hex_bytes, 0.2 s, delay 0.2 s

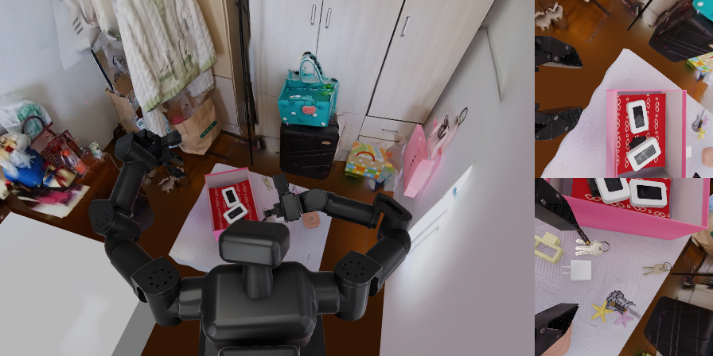R 57 1215 609, -12 91 40, 96 0 28, 71. L -352 1134 759, 41 90 10, 22 0 -97, 25. Camera 1304, 0 84 54, 100 -1 0

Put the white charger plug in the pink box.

7D780F8427FE7F280E21F800800800800800800AE4
